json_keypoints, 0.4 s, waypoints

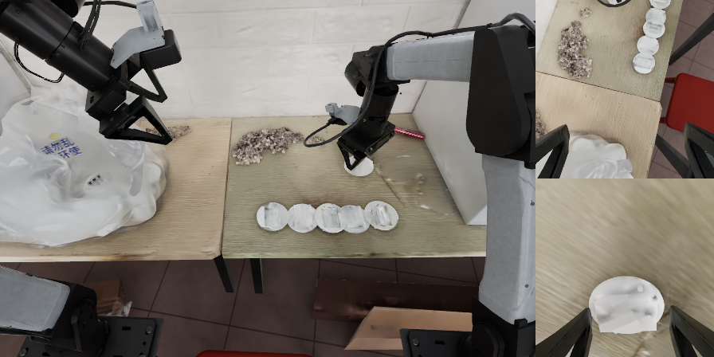R 403 -178 25, 1 0 -100, 67 -75 0, 66. L 259 183 266, 16 -51 -84, -95 -32 1, 97. Camera -86 5 552, 62 4 -78, 4 -100 -2
{"right": {"points": [402.2, -178.1, 145.2, 374.3, -146.2, 25.0, 431.4, -210.1, 25.4]}, "left": {"points": [239.9, 244.4, 366.9, 203.4, 164.4, 266.3, 314.7, 201.7, 264.7]}}

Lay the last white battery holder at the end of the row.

{"right": {"points": [398.1, -179.6, 139.9, 369.0, -147.8, 20.0, 426.3, -211.1, 19.8]}, "left": {"points": [239.9, 244.1, 367.6, 203.0, 164.0, 267.0, 315.1, 201.5, 265.4]}}
